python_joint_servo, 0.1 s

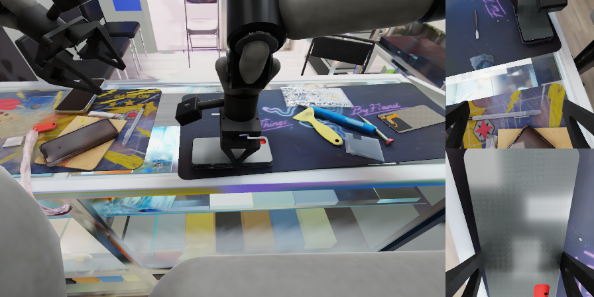R joints -96 26 -80 -113 54 69 -36, 375 29 31, 1 3 -100, 100 1 1, 71. L joints -72 76 -58 -86 47 -11 -95, 453 270 147, -13 -70 -70, -98 18 0, 88. Torso joints 680. Base. Camera 65 62 356, 68 -1 -73, -2 -100 0
right.servo_j([-1.676, 0.452, -1.390, -1.978, 0.950, 1.210, -0.635])
right.gripper.move(0.071)
left.servo_j([-1.254, 1.331, -1.010, -1.498, 0.817, -0.190, -1.651])
left.gripper.move(0.088)
torso.move(0.680)
base.move(0.000, 0.000, 0.000)

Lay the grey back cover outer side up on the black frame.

right.servo_j([-1.677, 0.452, -1.390, -1.977, 0.948, 1.210, -0.637])
right.gripper.move(0.068)
left.gripper.move(0.090)
